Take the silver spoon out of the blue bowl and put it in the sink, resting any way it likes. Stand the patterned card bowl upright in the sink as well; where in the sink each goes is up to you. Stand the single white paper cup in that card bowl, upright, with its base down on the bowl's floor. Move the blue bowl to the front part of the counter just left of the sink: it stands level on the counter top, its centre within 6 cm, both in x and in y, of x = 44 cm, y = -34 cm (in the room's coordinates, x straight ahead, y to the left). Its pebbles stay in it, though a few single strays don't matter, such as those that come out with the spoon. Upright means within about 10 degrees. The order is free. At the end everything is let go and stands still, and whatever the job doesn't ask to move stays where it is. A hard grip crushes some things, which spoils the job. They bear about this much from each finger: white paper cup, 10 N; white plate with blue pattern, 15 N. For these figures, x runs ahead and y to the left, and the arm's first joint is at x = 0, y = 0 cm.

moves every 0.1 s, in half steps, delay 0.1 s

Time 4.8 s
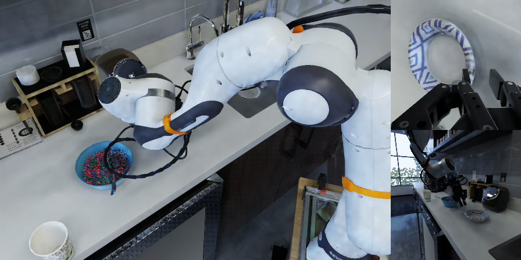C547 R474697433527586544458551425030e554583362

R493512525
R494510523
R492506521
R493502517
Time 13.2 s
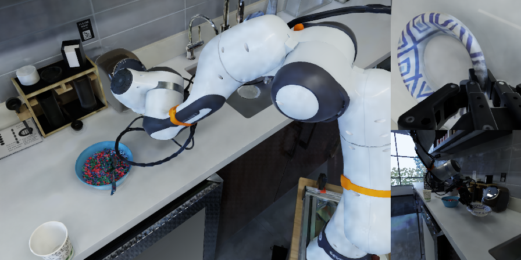C547 R483698447530585544456553428015e555584366

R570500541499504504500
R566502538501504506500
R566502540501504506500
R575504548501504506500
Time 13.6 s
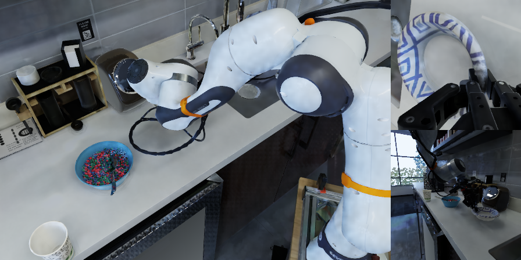C547 R494698454532585542452553430015e558582367

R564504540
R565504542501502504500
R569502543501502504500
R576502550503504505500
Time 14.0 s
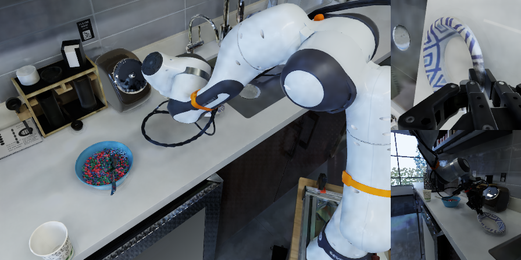C547 R504698461534585540449553432014e561581369

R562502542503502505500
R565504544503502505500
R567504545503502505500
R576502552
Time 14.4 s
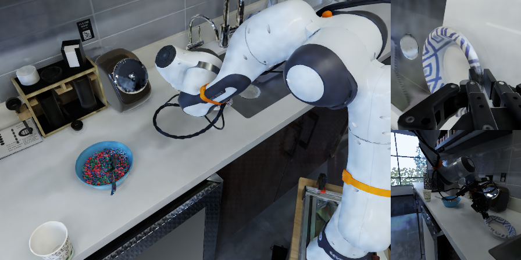C547 R514698468535585539446553434014e564581370

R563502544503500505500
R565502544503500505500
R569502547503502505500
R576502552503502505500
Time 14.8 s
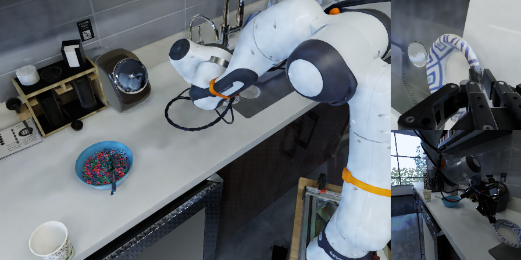C547 R524698475536585538444552436014e566581372

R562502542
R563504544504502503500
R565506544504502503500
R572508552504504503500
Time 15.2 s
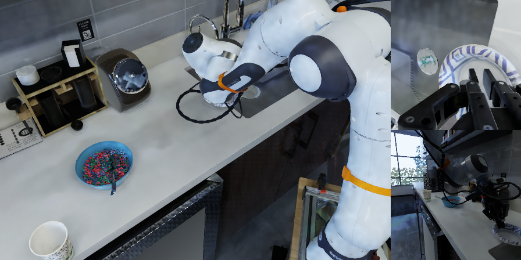C547 R534697481538585536442552438014e568580374

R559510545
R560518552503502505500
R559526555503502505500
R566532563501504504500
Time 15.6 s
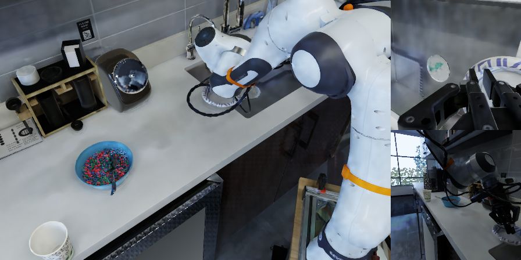C547 R544697487539585536439553440014e570581376

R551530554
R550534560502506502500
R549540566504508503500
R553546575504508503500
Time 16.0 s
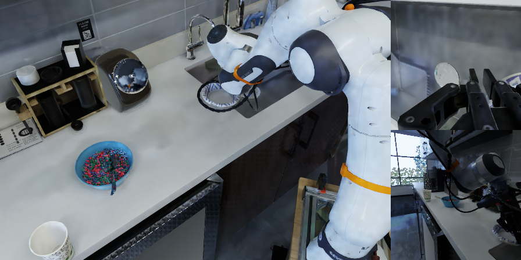C547 R553700493540585533437552443014e571583380

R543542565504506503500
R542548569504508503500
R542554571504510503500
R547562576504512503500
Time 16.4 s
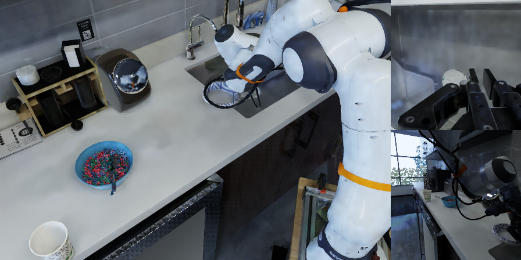C547 R561705500542585531433552447014e570587386

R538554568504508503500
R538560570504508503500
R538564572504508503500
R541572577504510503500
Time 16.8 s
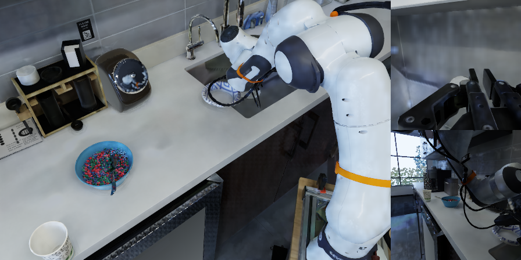C547 R568712507544586527430552451014e568594393

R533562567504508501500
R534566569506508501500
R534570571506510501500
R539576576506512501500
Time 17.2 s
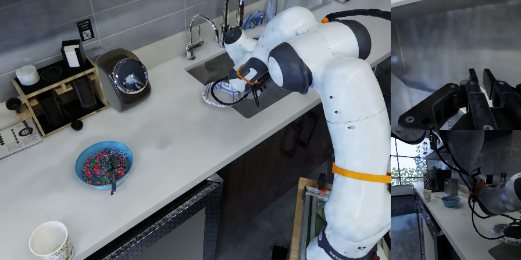C547 R573720514546585525427552455014e568602400

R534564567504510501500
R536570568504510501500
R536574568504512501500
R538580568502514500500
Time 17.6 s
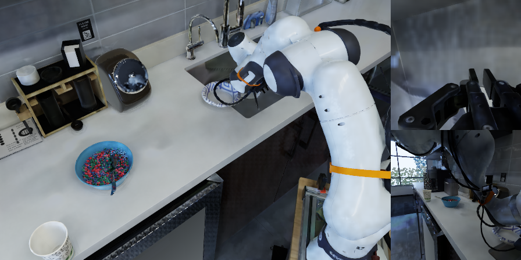C547 R578728521547585523424552460014e568611406

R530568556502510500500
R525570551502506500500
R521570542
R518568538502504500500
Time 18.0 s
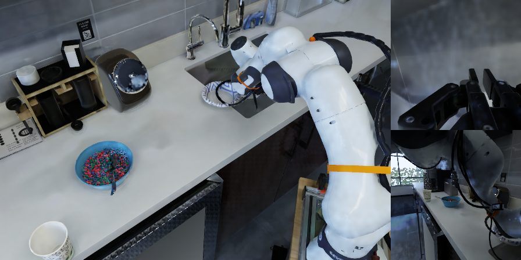C547 R582737527548585521423552464014e569621411

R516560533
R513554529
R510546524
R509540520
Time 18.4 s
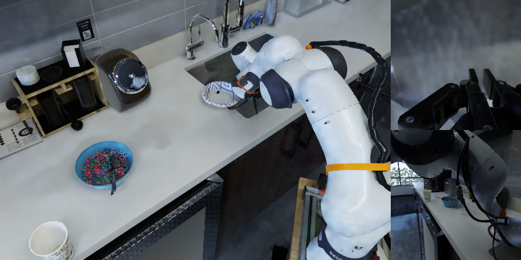C547 R584744530548585521423553465014e569628414

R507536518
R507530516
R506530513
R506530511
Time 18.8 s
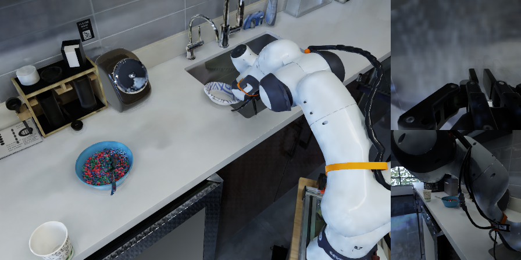C547 R584747531548585521423553465014e570632415

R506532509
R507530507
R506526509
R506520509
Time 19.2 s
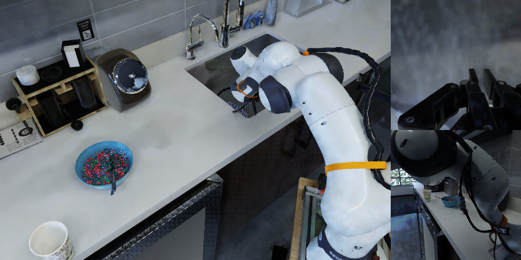C547 R584749531549585521423553464014e570633415

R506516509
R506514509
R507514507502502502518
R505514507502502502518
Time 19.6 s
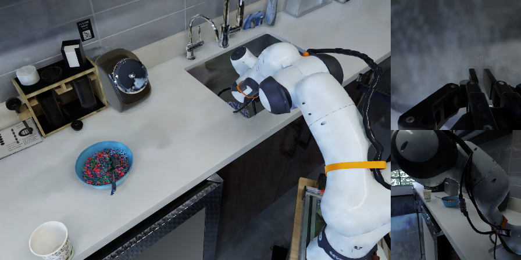C547 R584750531548585521423553465018e570634416

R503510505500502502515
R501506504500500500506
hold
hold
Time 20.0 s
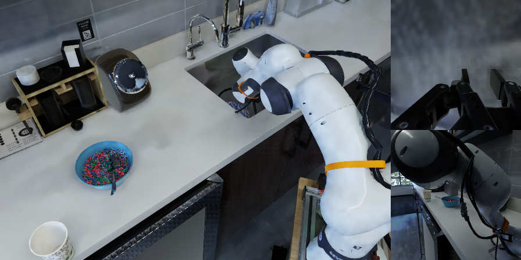C547 R585751532548585521422552465033e571636416

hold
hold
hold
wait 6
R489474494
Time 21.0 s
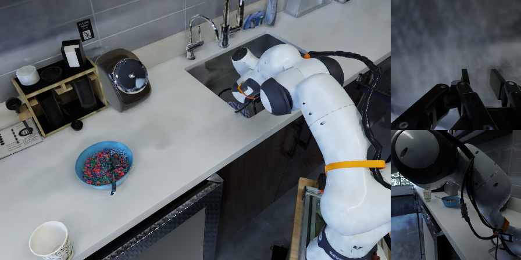C547 R585751532548585521422552465033e571636416

R478450488
R467418478500498502500
R461396467497498504500
R458376441489494516500
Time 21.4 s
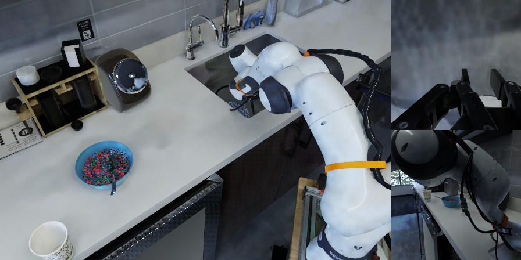C547 R580744532547585522422552465033e570630415

R456368419483490527500
R448366405477488538500
R441366398474486544500
R430368402471484546500
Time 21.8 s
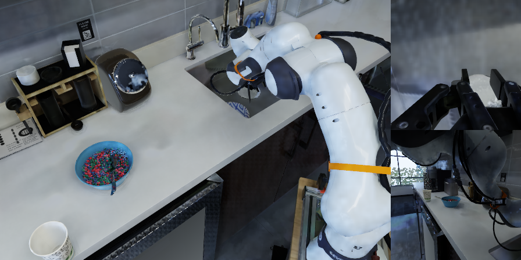C547 R572725526534592517418538458033e573614409

R421372408473482546500
R425392421476484540500
R435412435481486535500
R462450454487490524500
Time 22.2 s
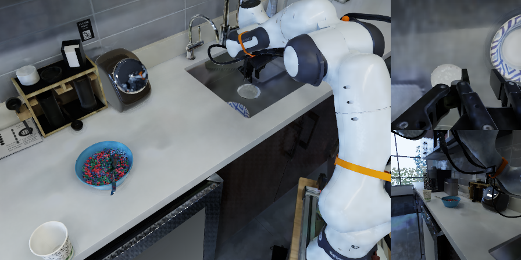C547 R560707516514599508416516448033e578601403

R483480469491494515500
R498498477495498507500
R501506482497500506500
R501504486
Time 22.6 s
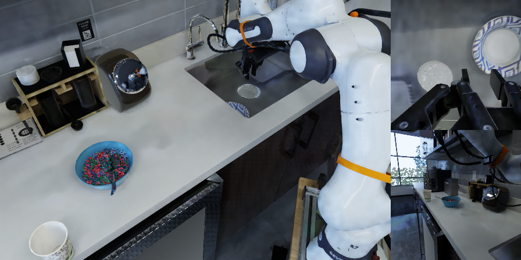C547 R557704514510599505417511446033e580598401

R502502488
R504498491
R503496494
R500494498
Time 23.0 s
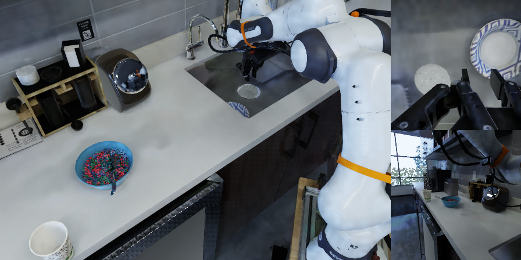C547 R558704512508600503416509446033e580597401

R498496502
R497500504
R497502504
R499504504
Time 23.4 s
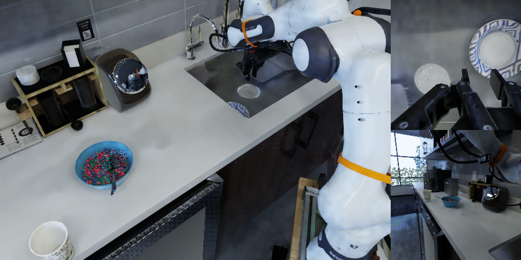C547 R557704512507600504416508446033e581596400

hold
hold
hold
R505512505497500508500
R509524508491502515500
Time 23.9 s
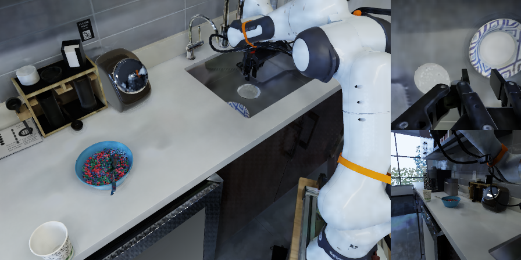C547 R557704512507600504416508446033e582596401

R518542513485504526500
R523558520478504533500
R526570527475504538500
R524574533472504542500
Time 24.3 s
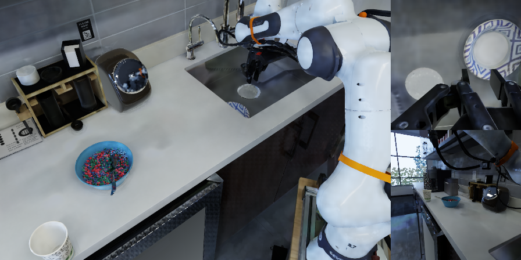C547 R561710512491600496415491448033e587600405

R516574533472504544500
R510572534472502544500
R502572531471502546500
R497572528471502546500
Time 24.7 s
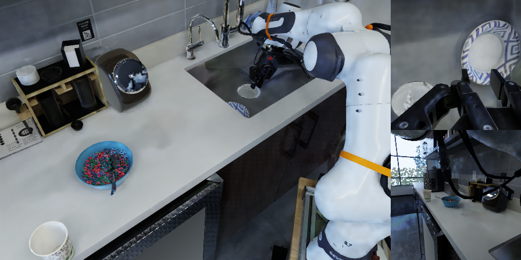C547 R565719514469594484419465453033e595613413

R489580525477502535500
R486582520486500522500
R481576515492500513500
R478564508492498509500
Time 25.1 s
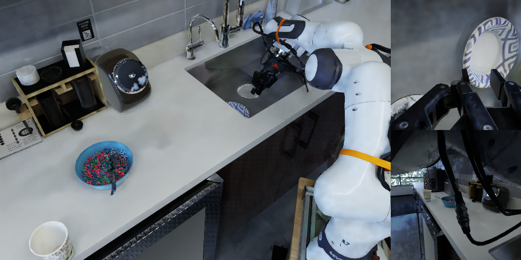C547 R565731516456587477424450458033e600628419

R483540505493498505500
R487532504495498503500
R488526500
R486526497
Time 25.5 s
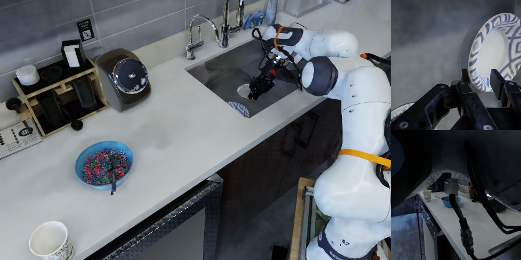C547 R563736516454585476425448459033e600634420

R487528496
R486530497
R488530498
R488532500
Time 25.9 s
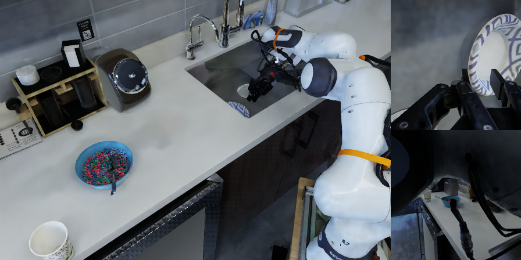C547 R562738515453585475426447459033e599635421

R489528502
R491524504
R493520505
R493516507
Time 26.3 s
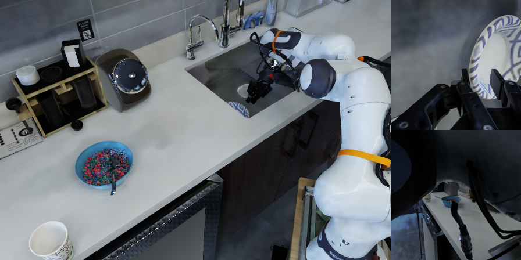C547 R561740514453585475426447459033e599636421

R495516507
R495516507
R495514505
R497512504
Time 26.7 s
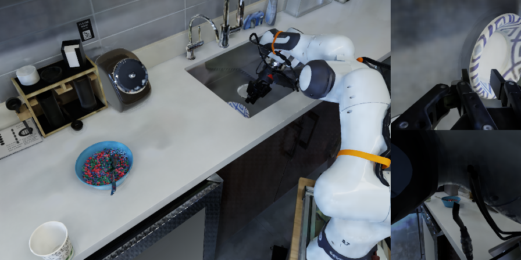C547 R560741515453585475426447459033e599637421

R502506502
R504502501
R506498499
R505496497
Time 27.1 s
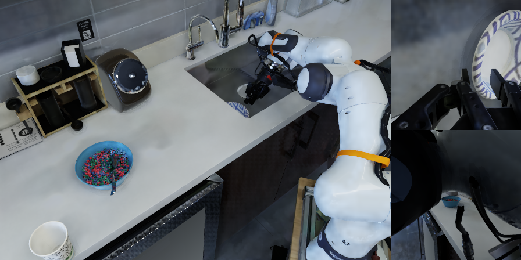C547 R560742516454585476426448458033e598639421

R503496494
R501496492
R501496492
R501496494
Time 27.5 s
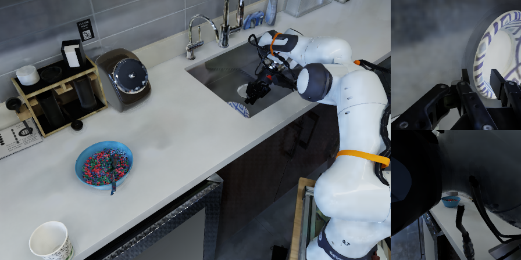C547 R560742516454585475426448459033e598639421

R501496496
R501496496
R500496498
hold
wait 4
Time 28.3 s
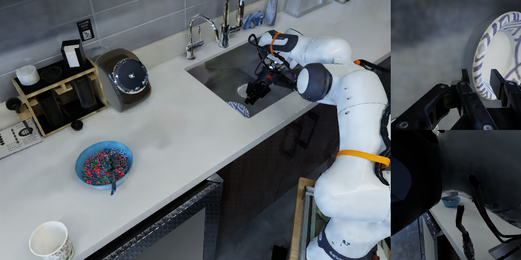C547 R560742515454585475425447459033e598639421

hold
hold
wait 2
R489516492
R482528487
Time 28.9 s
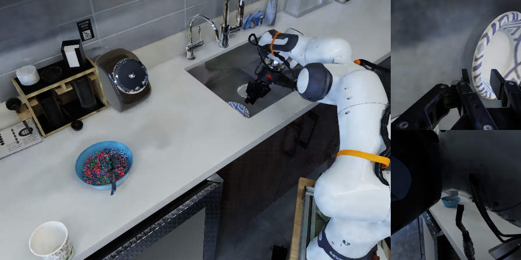C547 R560742515454585475425447459033e598639421

R480532486
R479534492
R482532499
R483530503
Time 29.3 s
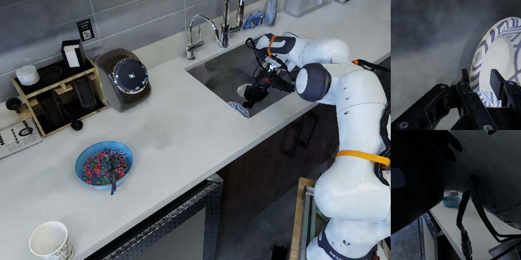C547 R557745512455585472426447459033e597639421

R485528505
R488524508
R488526508
R488526510
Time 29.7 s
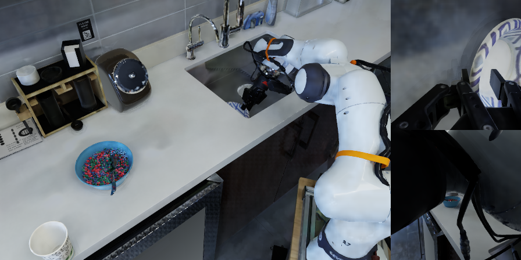C547 R556747511455585472426447460033e596639421

R488528510
R488526510
R492524513506502501500
R493520515506502501500
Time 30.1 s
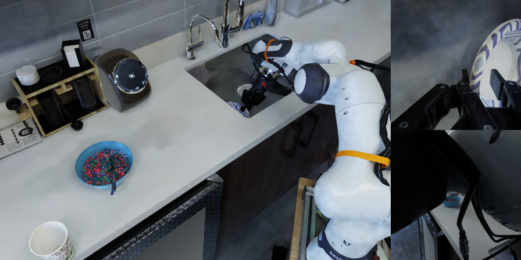C547 R555749510455585472425447460033e596639421

R493518515506502501500
R495518515506502501500
R495518515506502501500
R496516513
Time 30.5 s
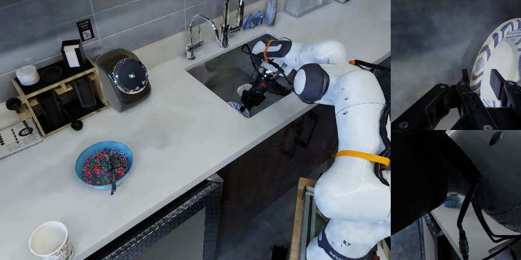C547 R555750511455585473425447460033e596640421

R496512511
R496506509
R497500508
R499498506
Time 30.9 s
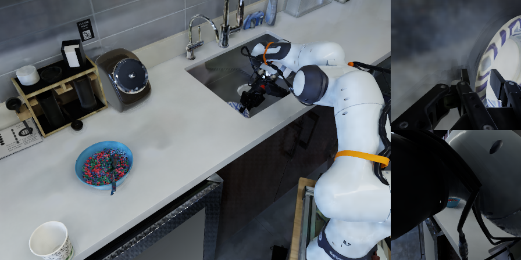C547 R555752511455585474425448460033e596641421

R499496504
hold
hold
hold
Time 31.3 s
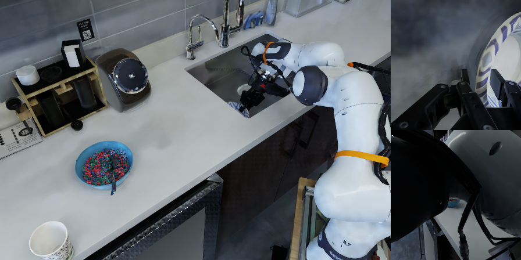C547 R555751512454585475425448459033e596641422

hold
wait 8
R500498498500500500482
R500498498500500500482
R500498498500500500486
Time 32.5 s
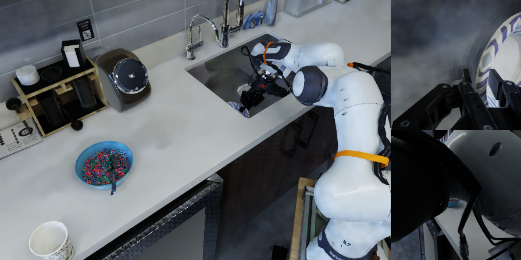C547 R554751512454585475425448459019e596641422

R500498498500500500495
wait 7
R502492498
R502484498
R504466503
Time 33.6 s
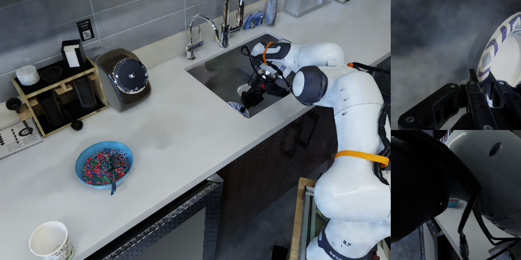C547 R554751512454585475425448459015e596641421

R505450507
R504440511
R504436513
R502454509
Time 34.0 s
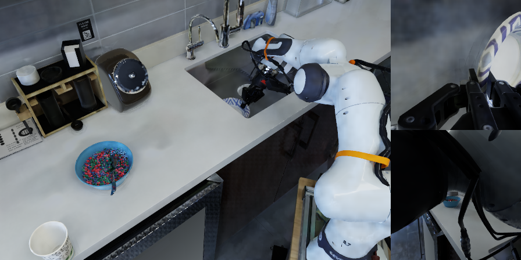C547 R555744514454585475426448457015e596638421

R501474506
R502490502
hold
hold
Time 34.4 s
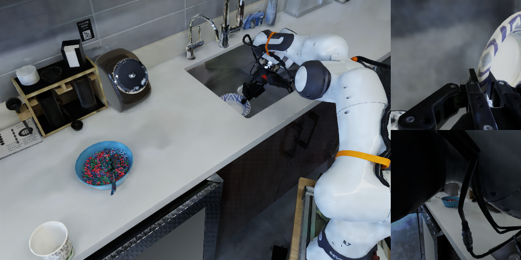C547 R555741514454585475426448457015e596636421

hold
hold
R501500504
R501500504
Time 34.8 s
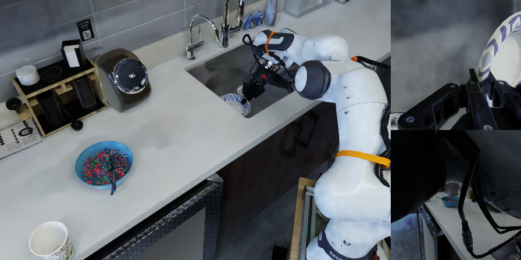C547 R555740514454585475426447459015e596636421

R501502504
R502504502
R502506502
R502506502
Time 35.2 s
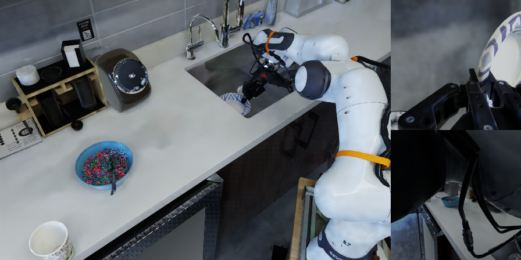C547 R555740514454585475425447459015e596637421

R502506502
R502506502
hold
hold
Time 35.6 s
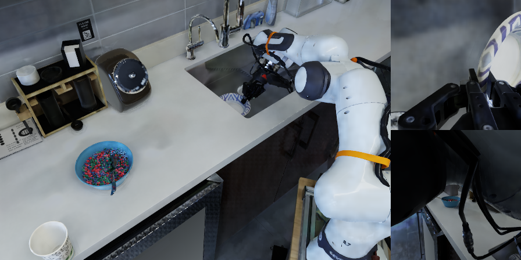C547 R555741515454585475425447459015e596637421

hold
hold
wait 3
R497498504500508498500
R494496509500516500500
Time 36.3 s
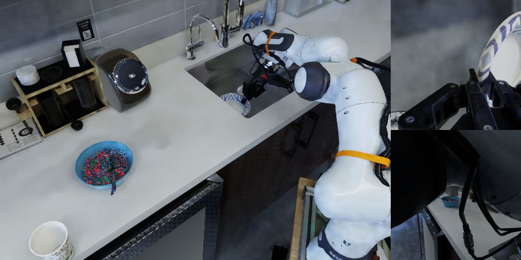C547 R555741515454585475425447460015e596638421

R490494521500532500500
R486492530502544500500
R484490530502552500500
R485488524500556500500
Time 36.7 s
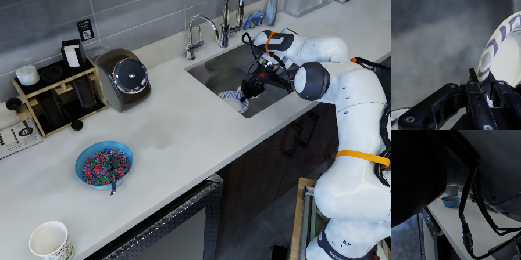C547 R553741520451585483419448473015e596637421

R487484518500556500500
R490484512500556500500
R490486521500556500500
R491490529498558500500
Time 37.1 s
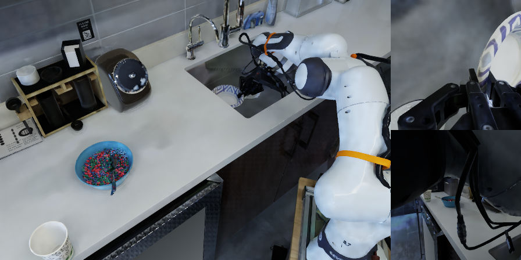C547 R550741526447585497415447495015e594633420

R492498531498558498500
R494506531498558498500
R495520528500554498500
R496528522500548500500
